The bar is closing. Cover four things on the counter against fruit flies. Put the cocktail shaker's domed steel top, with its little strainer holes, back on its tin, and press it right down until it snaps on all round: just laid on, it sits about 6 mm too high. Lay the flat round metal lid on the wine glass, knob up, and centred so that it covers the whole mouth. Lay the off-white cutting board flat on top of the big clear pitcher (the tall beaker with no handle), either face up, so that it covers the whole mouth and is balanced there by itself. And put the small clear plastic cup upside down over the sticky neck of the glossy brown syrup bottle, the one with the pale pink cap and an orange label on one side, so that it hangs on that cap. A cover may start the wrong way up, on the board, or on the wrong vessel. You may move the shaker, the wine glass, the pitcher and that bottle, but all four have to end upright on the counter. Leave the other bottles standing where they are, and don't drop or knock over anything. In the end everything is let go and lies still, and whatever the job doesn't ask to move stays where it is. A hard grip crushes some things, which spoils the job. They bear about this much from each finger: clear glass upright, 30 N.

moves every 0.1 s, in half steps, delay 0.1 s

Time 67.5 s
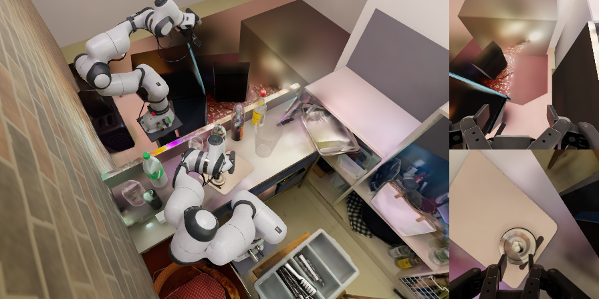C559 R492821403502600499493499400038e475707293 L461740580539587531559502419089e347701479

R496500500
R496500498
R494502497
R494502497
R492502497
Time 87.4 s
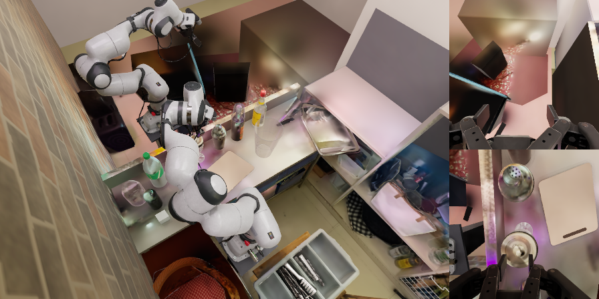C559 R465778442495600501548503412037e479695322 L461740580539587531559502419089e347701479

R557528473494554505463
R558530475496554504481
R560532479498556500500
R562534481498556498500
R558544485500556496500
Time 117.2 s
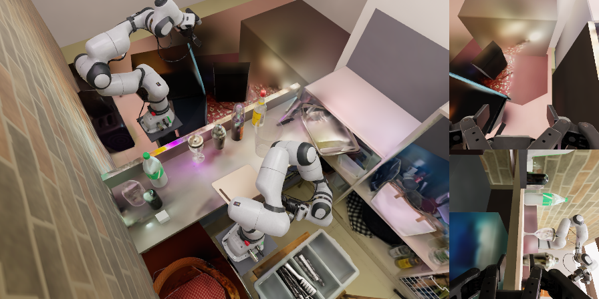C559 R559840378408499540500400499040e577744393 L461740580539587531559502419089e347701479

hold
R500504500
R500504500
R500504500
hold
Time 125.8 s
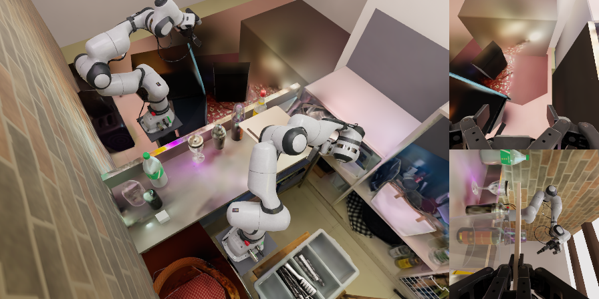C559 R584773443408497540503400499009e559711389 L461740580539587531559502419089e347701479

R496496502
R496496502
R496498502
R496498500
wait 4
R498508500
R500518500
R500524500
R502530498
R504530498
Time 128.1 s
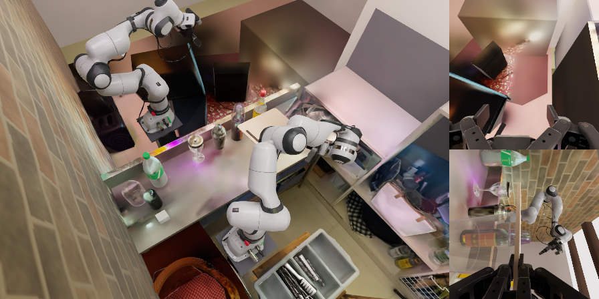C559 R582778443408496539505400501009e560714391 L461740580539587531559502419089e347701479

R508514497
R506510497
R504506498
hold
hold
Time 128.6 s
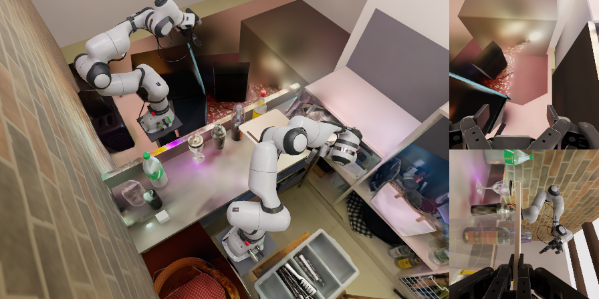C559 R584780443409496540504400498009e561715391 L461740580539587531559502419089e347701479

hold
hold
hold
R500502500
R500506498
R500506498
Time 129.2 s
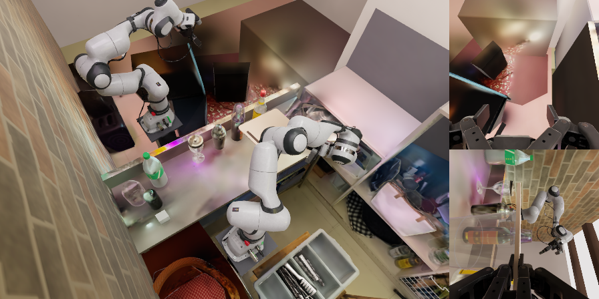C559 R584779443408496540503400498009e561715391 L461740580539587531559502419089e347701479

R500506498
R500504498500498502531
R500504498500498502531
R500504498500500500531
R502508500498500500519
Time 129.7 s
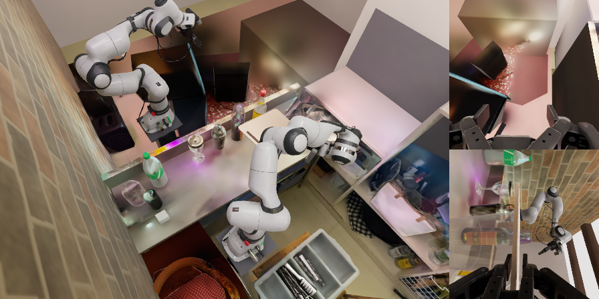C559 R583779443408495539504400498028e561716391 L461740580539587531559502419089e347701479

R502510500496500498505
R500510500
R500510500
R500510500
R500510500
R500510500
R500506500
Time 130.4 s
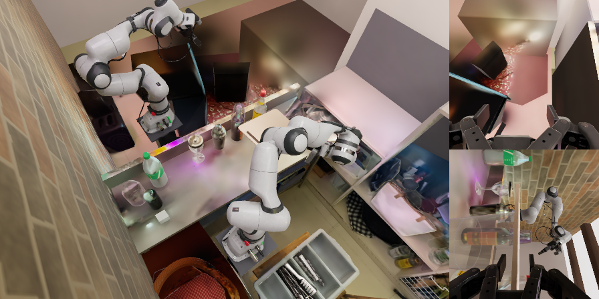C559 R584780443408495539505400498040e561716391 L461740580539587531559502419089e347701479

hold
R525500490
R546498480
R561496471
R553496472
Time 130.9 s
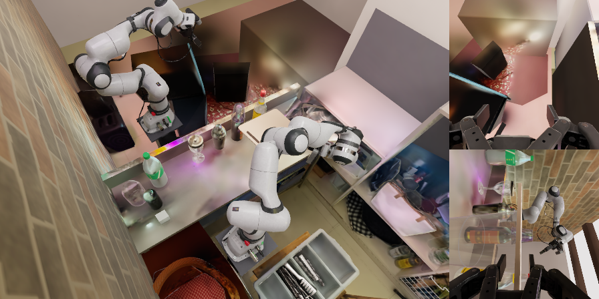C559 R586780443408497540503400498040e563717391 L461740580539587531559502419089e347701479

R547494470
R536494473
R528492474500494504500
R524492478500494504500
R520492480500494504500
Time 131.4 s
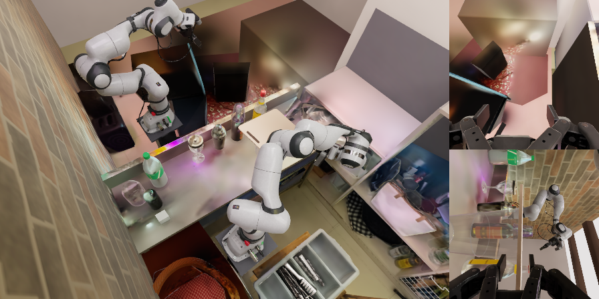C559 R595781440409497541502400498040e569720390 L461740580539587531559502419089e347701479

R518492479500494504500
R518490479500496504500
R518490479
R518488479
R512488483500496504500
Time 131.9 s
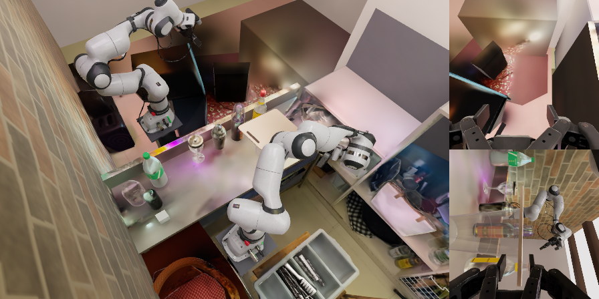C559 R599781438409498541502400499040e572721390 L461740580539587531559502419089e347701479

R505488486500494504500
R501490488500494504500
R499490488500494504500
R497490488500496504500
R499490488
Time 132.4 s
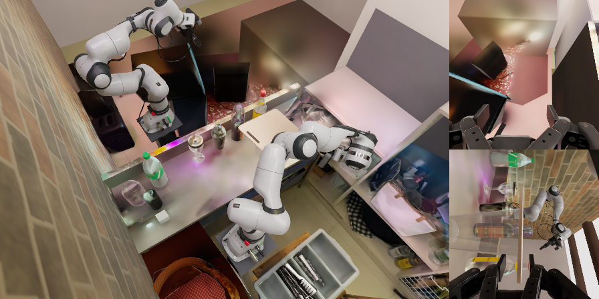C559 R600781437409498541502400499040e573722389 L461740580539587531559502419089e347701479

R499492488
R501494492
R500496496
hold
hold
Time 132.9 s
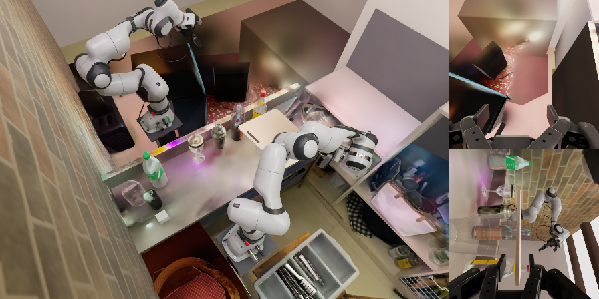C559 R600780436408496540504400499040e574722389 L461740580539587531559502419089e347701479

hold
hold
hold
hold
hold
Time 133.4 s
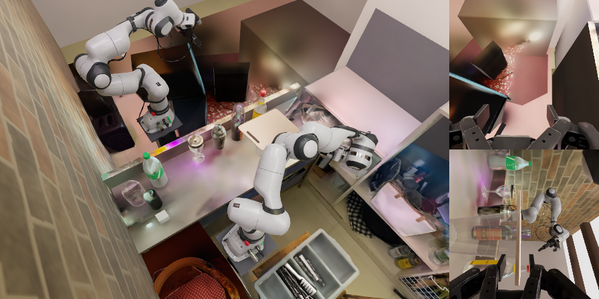C559 R600780436408496539504400499040e574722389 L461740580539587531559502419089e347701479

hold
hold
hold
hold
hold
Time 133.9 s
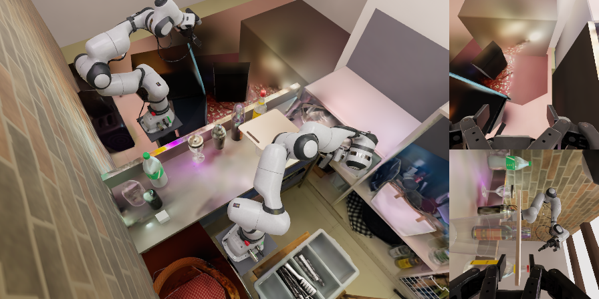C559 R600780436408496539504400499040e574722389 L461740580539587531559502419089e347701479

hold
hold
hold
hold
hold
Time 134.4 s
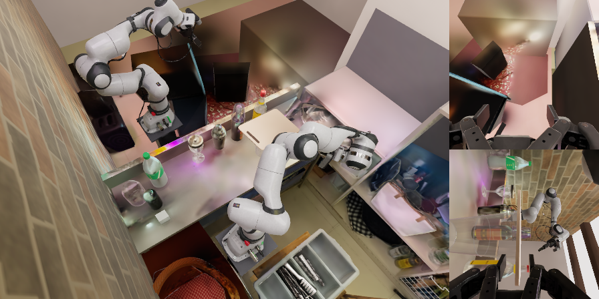C559 R600780436408496539504400499040e574722389 L461740580539587531559502419089e347701479

done
